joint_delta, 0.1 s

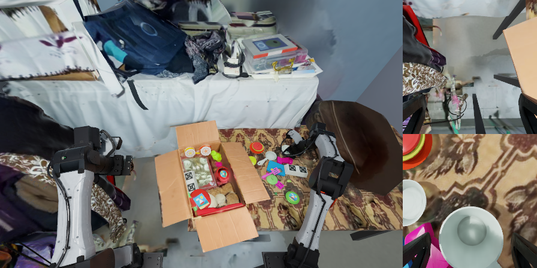R joints -23 143 126 -59 -28 -59, 524 -451 46, 39 34 -86, 64 -77 -2, 84. L joints 13 78 97 -84 6 12, 276 356 294, 45 0 -89, 0 -100 0, 98. Camera -67 44 882, 65 0 -76, -1 -100 0

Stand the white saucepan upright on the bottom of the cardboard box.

R505507506506500504501
